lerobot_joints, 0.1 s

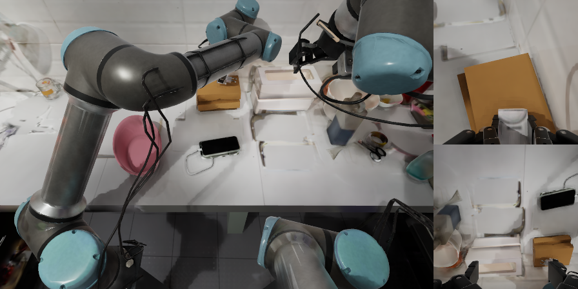R joints 75 -126 112 -104 -84 -11, 372 -235 418, 48 -1 -88, 3 100 1, 88. L joints 50 -47 58 -99 -74 63, 721 -27 142, 15 24 -96, 97 -24 9, 37. Camera -109 1 755, 61 0 -79, -1 -100 0
{"right_j1.pos": 75.0, "right_j2.pos": -126.1, "right_j3.pos": 112.4, "right_j4.pos": -104.4, "right_j5.pos": -83.6, "right_j6.pos": -11.2, "right_grip.pos": 100, "left_j1.pos": 50.3, "left_j2.pos": -46.7, "left_j3.pos": 58.1, "left_j4.pos": -99.3, "left_j5.pos": -73.9, "left_j6.pos": 63.3, "left_grip.pos": 42}

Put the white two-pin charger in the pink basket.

{"right_j1.pos": 75.0, "right_j2.pos": -126.1, "right_j3.pos": 112.4, "right_j4.pos": -104.4, "right_j5.pos": -83.6, "right_j6.pos": -11.2, "right_grip.pos": 100, "left_j1.pos": 50.2, "left_j2.pos": -47.1, "left_j3.pos": 57.8, "left_j4.pos": -98.9, "left_j5.pos": -73.7, "left_j6.pos": 63.2, "left_grip.pos": 0}
